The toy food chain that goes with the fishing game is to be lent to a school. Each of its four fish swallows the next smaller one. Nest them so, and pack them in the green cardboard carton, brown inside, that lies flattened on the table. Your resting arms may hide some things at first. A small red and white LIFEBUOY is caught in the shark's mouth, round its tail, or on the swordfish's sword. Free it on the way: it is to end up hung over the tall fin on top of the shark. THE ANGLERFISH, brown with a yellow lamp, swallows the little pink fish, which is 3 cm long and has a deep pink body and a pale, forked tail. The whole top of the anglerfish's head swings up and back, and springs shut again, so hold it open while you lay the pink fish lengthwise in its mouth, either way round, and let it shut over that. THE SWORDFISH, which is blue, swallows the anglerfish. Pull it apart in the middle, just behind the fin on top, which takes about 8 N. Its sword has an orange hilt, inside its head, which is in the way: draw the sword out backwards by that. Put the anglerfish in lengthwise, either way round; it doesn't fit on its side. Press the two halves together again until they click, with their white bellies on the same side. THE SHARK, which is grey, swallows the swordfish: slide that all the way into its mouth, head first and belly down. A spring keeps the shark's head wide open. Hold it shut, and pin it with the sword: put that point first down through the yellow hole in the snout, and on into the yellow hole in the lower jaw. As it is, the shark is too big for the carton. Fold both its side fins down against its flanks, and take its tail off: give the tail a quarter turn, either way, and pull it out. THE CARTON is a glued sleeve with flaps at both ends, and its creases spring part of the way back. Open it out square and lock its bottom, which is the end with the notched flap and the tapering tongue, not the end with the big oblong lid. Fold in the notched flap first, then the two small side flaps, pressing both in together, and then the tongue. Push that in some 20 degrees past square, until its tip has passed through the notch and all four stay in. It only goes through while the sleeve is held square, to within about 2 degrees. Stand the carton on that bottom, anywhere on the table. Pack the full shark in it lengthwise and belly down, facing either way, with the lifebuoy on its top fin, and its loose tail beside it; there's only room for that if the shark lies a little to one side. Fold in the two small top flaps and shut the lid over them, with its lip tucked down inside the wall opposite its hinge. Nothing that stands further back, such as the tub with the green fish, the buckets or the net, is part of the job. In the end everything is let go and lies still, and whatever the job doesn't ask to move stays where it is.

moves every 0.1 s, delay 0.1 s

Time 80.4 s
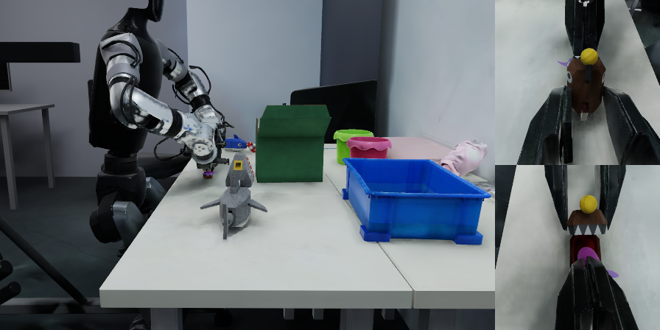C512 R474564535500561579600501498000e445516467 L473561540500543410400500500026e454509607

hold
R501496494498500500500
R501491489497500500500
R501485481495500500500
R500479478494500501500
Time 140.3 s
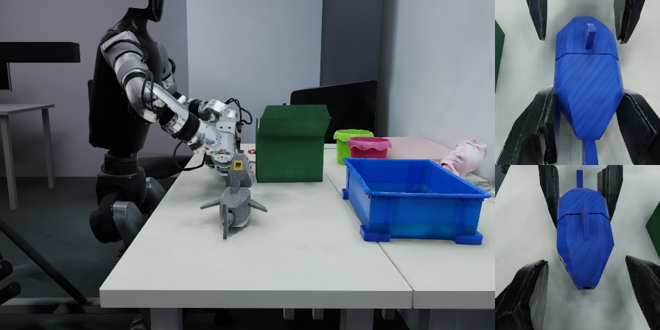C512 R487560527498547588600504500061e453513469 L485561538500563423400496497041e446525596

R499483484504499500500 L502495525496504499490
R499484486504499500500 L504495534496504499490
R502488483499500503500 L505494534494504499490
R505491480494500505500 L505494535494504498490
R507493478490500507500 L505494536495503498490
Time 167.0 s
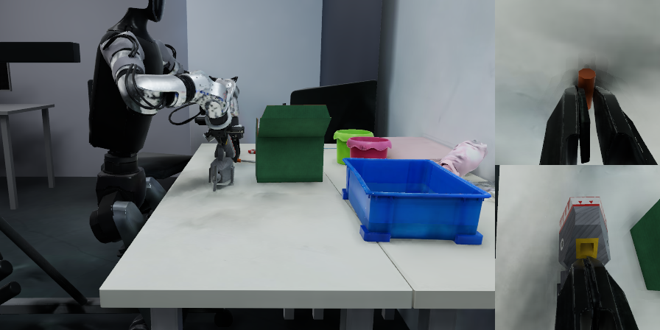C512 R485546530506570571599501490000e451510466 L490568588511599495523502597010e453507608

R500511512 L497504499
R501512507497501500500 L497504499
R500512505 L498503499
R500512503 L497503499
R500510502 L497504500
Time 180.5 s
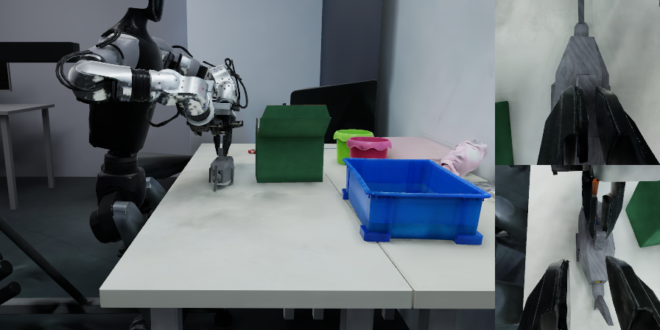C512 R477537507507558581600501491029e429503457 L483550519496582443400499507012e474504585

L500503501501500500489
L500503501501500500489
L500490501
L500477501
L496474515
L492476525
L492484533
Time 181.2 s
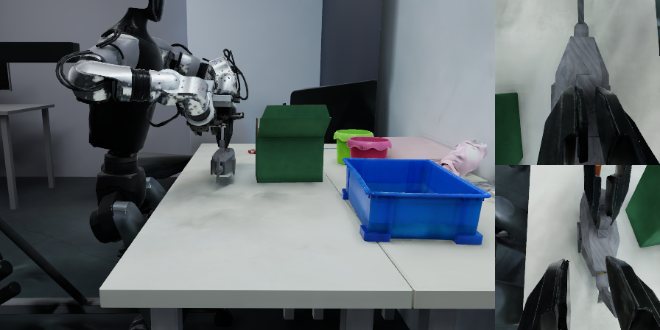C512 R477537507507558581600501491029e429503457 L484545522498583444400501505012e474501587

L489488517498503501490
L490489512497503501490
L492489512497503501490
L494491515
L494491510498502501490
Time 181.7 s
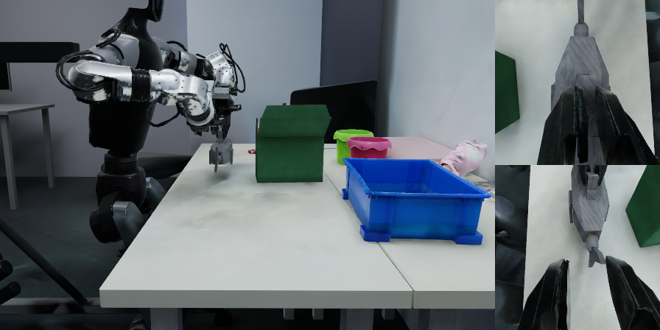C512 R477537507507558581600501491029e429503457 L482541533497583445400500505012e470497597

L495492507
L496494506
L496494505
L496495505
L497495505
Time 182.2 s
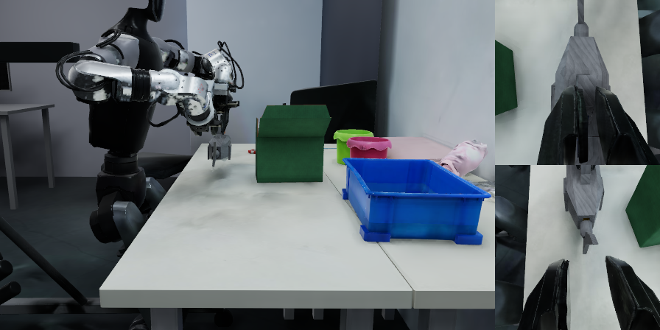C512 R477537507507558581600501491029e429503457 L481539538497583444400500506012e467495602

L497495505
L498496502
L498497500
L498498499
L499498499
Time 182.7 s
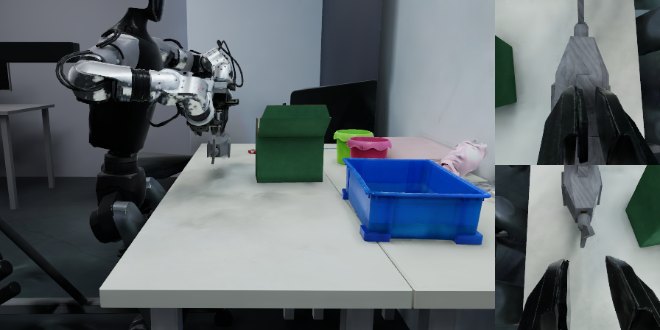C512 R477537507507558581600501491029e429503457 L480538539496583444400500506012e466493604

L499498499
L499498499
hold
hold
hold
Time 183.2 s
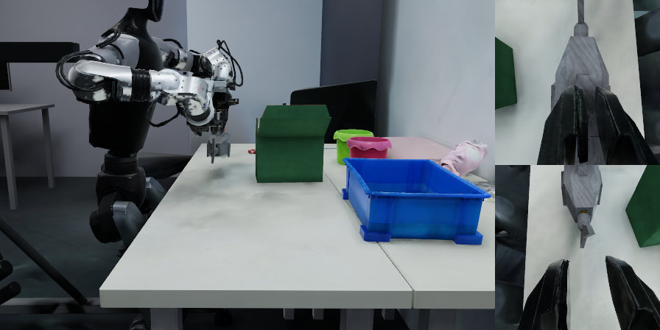C512 R477537507507558581600501491029e429504457 L480537539496582443400500507012e465493604

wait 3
R503508510
R504515518501499501500
R504518522
R501519517
R501517513
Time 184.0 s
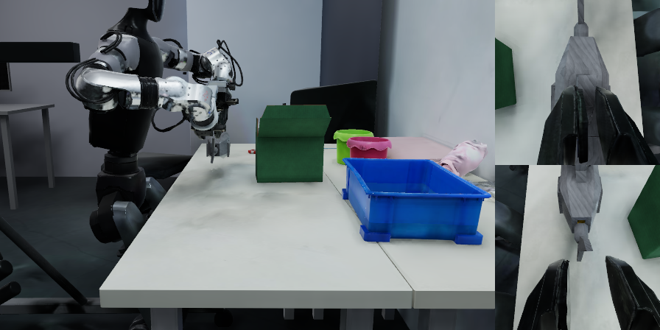C512 R478539512506556583600500492029e431507459 L480537539496582443400499507012e465493604

R500512509
R500510507
R500508507
R500506507
R500506506
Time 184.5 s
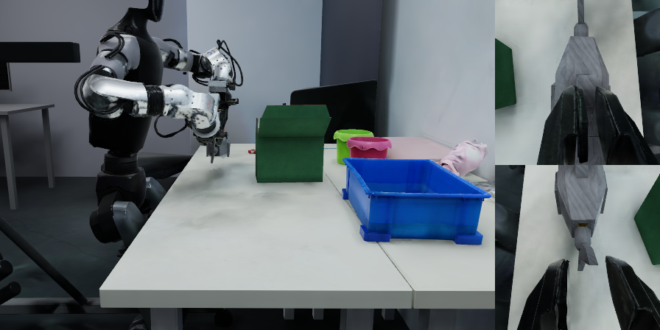C512 R479544517506556582600501492029e434511461 L480537539496582443400499507012e465493604

R500505506
R500505507
R500505506
R500504505
R499502503500499500470
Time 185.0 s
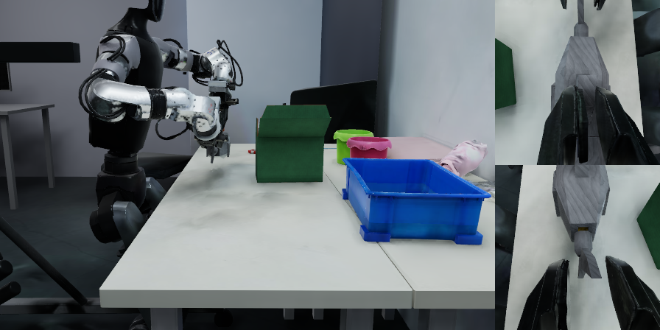C512 R479546520506557582600502492029e435513462 L480537539496582443400499507012e465493604

R500501501500499500470
R500501501500499500484
hold
hold
hold
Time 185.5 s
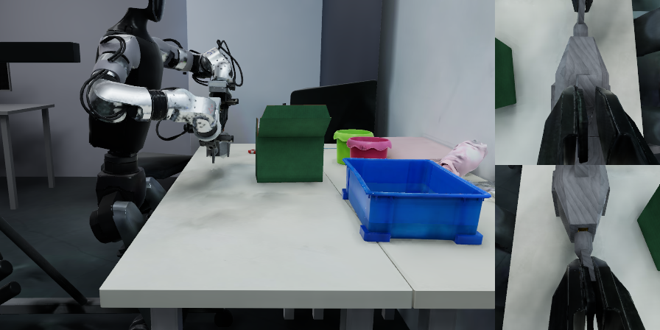C512 R479547520506557582600501492005e435513462 L480537539496582443400499506012e465493604

hold
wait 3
R499500500499500493496 L501500499500501502490
R498500500499500485496 L502500499500501504490
R499499500499501479496 L503500499500501506490
R501498500498500477496 L504499499500500506490
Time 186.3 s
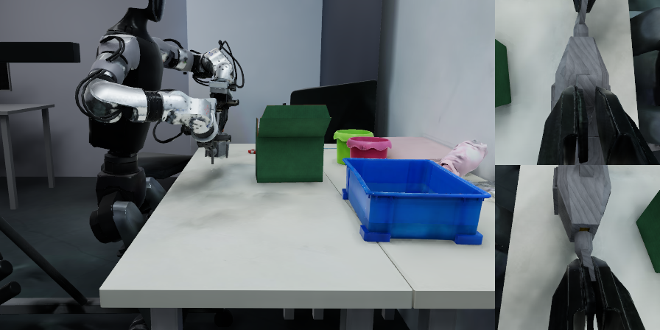C512 R478547520511556582599492492005e432513462 L480538540492582444400495507012e466493604

R500498500498500477496 L504499499500500506490
R500498499498500477496 L503499499500501506490
R500499499498500477496 L503499499500501506490
R500499500498500477496 L503499499500501507490
R499499500498500478496 L503499500501500507490
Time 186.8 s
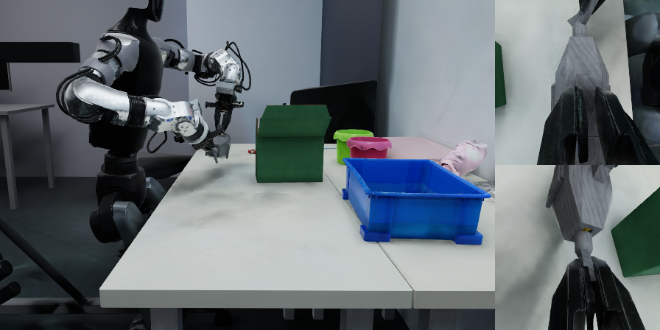C512 R478547520530551580591460492005e424513462 L481538539485581444401486507012e468493602

R499500500498500478496 L503499499501500507490
R499500500498500478496 L502500500501500507490
R499500500499500478496 L502500500500500508490
R498500501499500478496 L502500500500501508490
R498500500499500478496 L502500500501501508490
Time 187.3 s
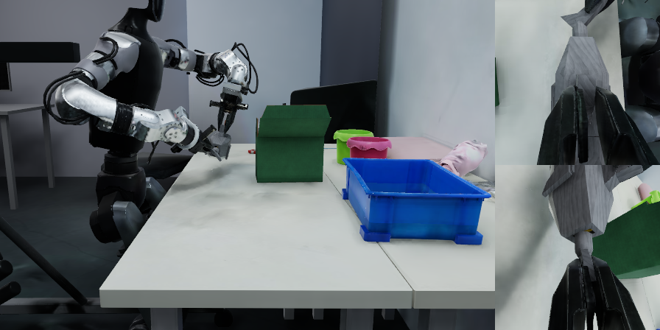C512 R478547520546541579573432493005e418515464 L483538539477580444403476506012e470493599

R498500501499500478496 L501500500501501508490
R498501500498500478496 L500500500501501508490
R498501501499500478496 L500500500500501508490
R497501500499500479496 L500500500500501508490
R497500497499500486496 L499500500500501506490
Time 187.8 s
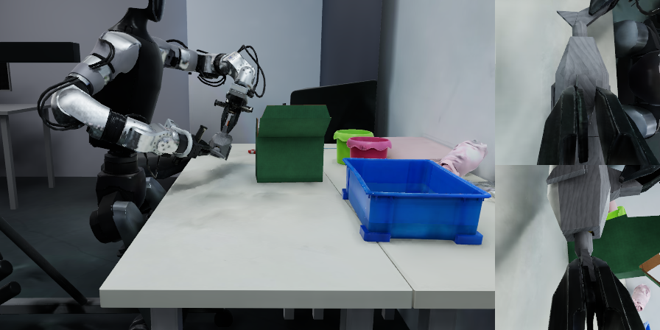C512 R478547520558526578546411495005e415517467 L484538539469578445406467506012e471494597

R497500495500500494496 L498500500501501504490
R498500494 L498499500
R499500493 L498500501
R499500492 L499500502
R499500492 L499500502
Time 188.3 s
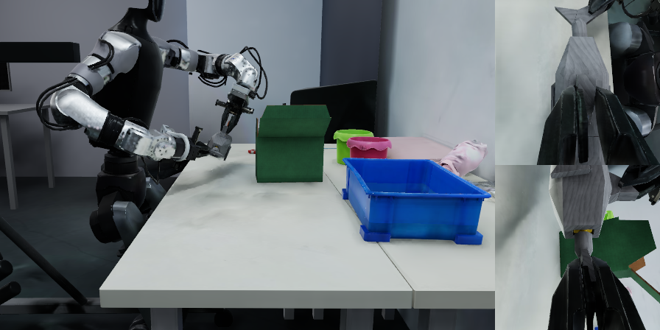C512 R477547518559521578538407497005e414517467 L484538538466576445407463507012e472494596

R499500493 L499500502
R499499496
R499498499
R499498500
R499498500
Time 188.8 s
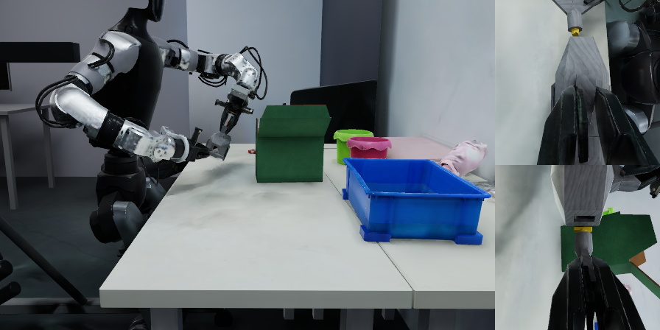C512 R478548516559522578538407498005e414517467 L484538539465576446408462507012e472494596

R499498500
R499498500
hold
hold
hold
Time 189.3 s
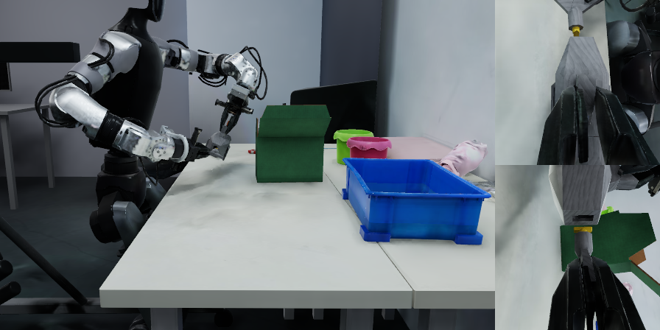C512 R477548516560521577538408496005e414516467 L484538539465576446408462507012e472494596

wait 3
R500500490
R500500480
R504497477507501509496
R509491482515503518496
R512487486521504524496 L497478508499496499490
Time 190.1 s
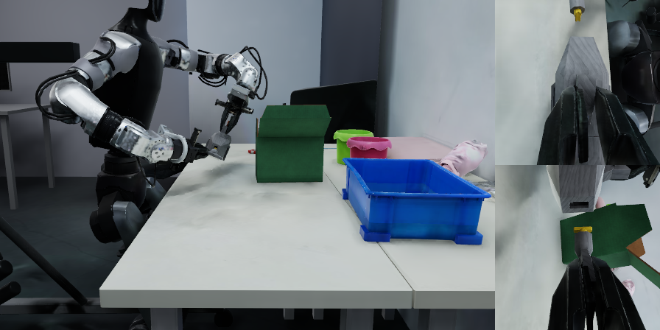C512 R478546511558521579543410492005e416513464 L484538539465576446408462507012e472493596

R511486487523505526496 L494456517499492499490
R511487486523505527496 L501440517495489500490
R512487485523505527496 L509439511491489501490
R513486485523505526496 L527446506489486502490
R513486484522505526496 L541452504489482503490
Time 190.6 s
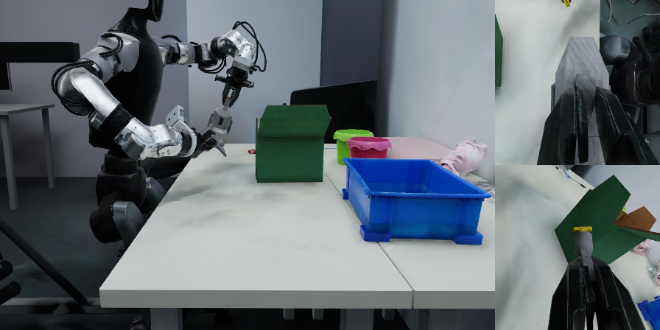C512 R482541506555517582572440464005e424509459 L487519545476574438407465495012e468484601

R512487485522505526496 L553461498490478504490
R513487484522505526496 L560469497492474504490
R513487485522505526496 L561480495497470503490
R514486485522505526496 L558487494500468503490
R509491490515503517496 L551495493504468502490
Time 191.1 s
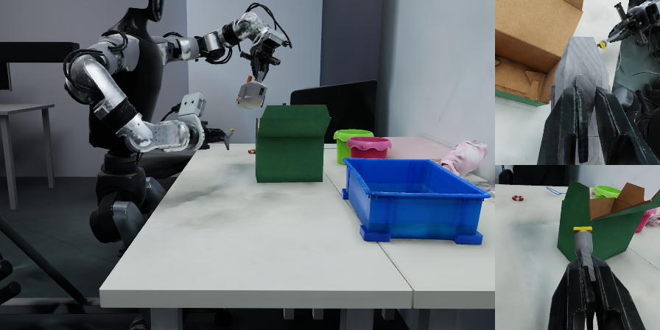C512 R487535500555511583583487446005e428504457 L510503542498566425414460468012e474478593

R505496495507501508496 L545498493506469501490
R502499498 L535501493510469500490
L530503493512470499490
R502499499 L522504494512471498490
L517505493513472497490
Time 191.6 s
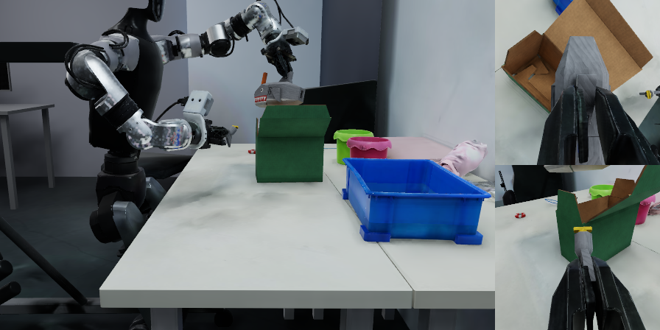C512 R488534498556508582582503443005e428502457 L526504538527575439435468431012e478475579

L511504492513474497490
L508504492514475496490e502510479
L505505495515475495490e501516481
L504503493515475494490
L501502493509479496490
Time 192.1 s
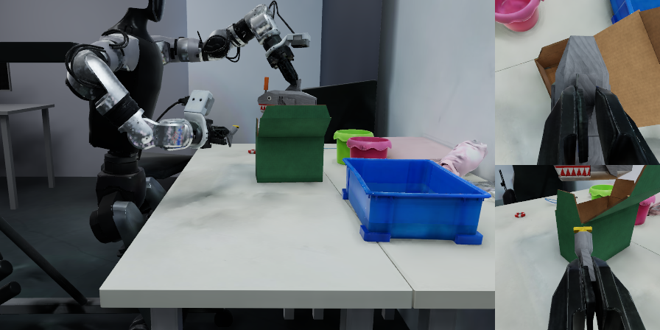C512 R489534498556509582583502444005e429502457 L532509534550584478469494405012e480481566

L503500500504482497490
L503498503501489497490
L501496500500496497490
L501494498500499497490
L501495498
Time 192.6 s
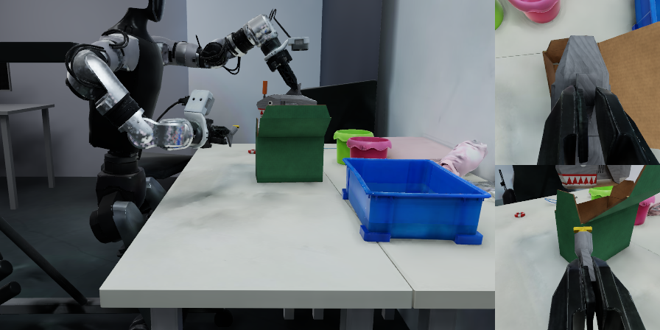C512 R489533498556509582583502444005e429502457 L532511534554584492488499401012e479486562

L501495497
L500496497501501498490
L500496498
L500497498
L501498499
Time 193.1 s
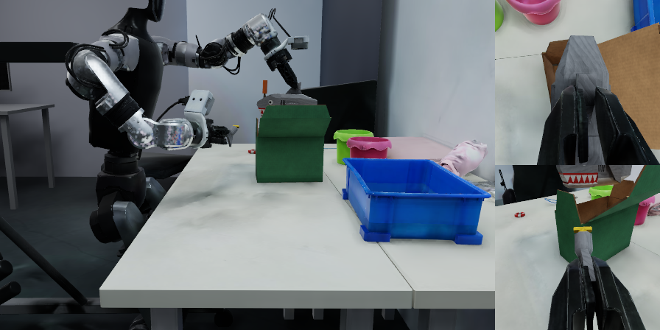C512 R489533498556509582583502444005e429502457 L532510533555583492488499401012e479486562

hold
hold
L500502502
L500501502
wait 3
L503505502500498501490
L505509502500497501490
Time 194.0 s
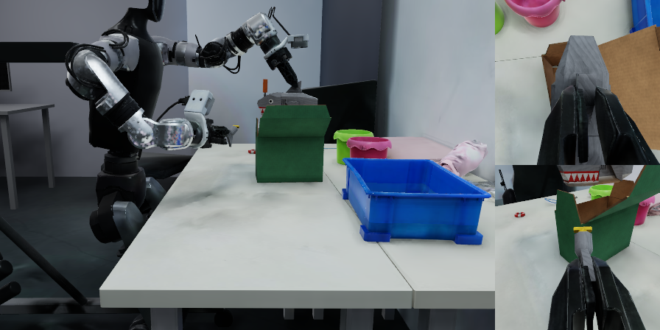C512 R489533498556509582583502444005e429502457 L532510533555583492487499401012e479486561

L505515503501495501490
L504518502501495500490
L502521502500494500490
L502519501500495499490
L502515499500496498490
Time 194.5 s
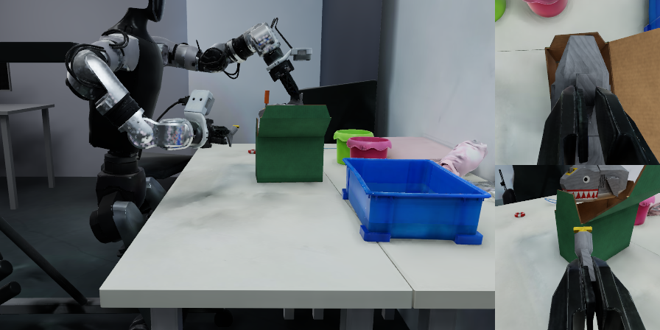C512 R489533498556509582583502444005e429502457 L533518535553585497495499400012e479490562

L502514499500496498490
L501515499500497498490
L501515498500497498490
L501518499500497498490
L501522499
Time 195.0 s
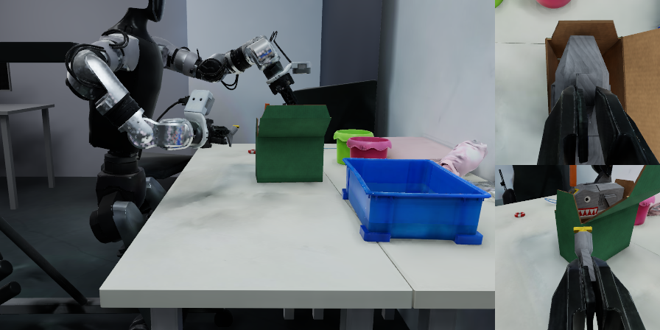C512 R489533498556509582583502444005e429502457 L533526535554584501502500400012e478497562

L501524500500498499490
L501524499500498498490
L501523498
L501522499
L502512498
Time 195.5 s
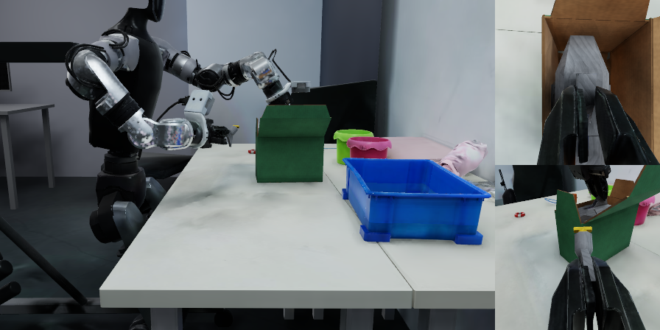C512 R489533498556509582583502444005e429502457 L533538537554584503506500400012e476503563

L501511498
L501512499
L500514500
L500510499
L500508499
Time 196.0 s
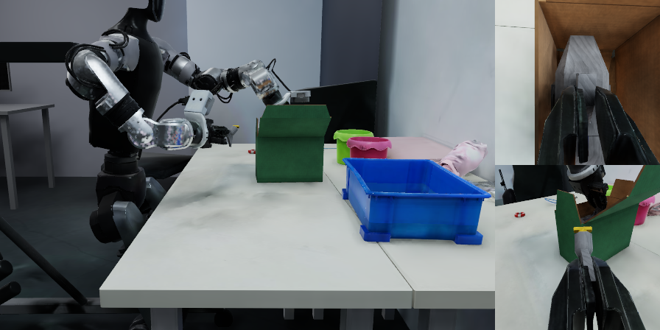C512 R489533498556509582583502444005e429502457 L533544537555584502505500400012e475506563

L500508499
L500508499
L500509498
L500509498
L499509498
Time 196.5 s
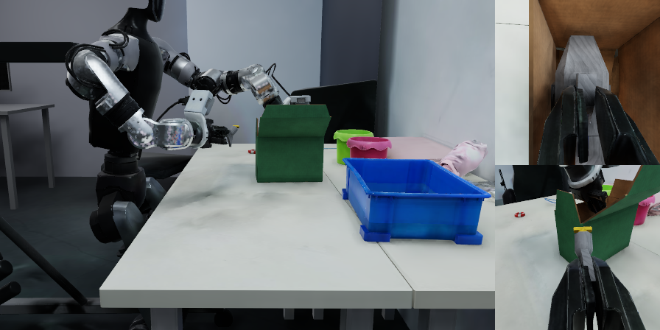C512 R489533498556509582583502444005e429502457 L534547537555584503505500400012e475507564

L499506498
L497506499
L497506499
L497505499
L497506499
L497506499
L497505499
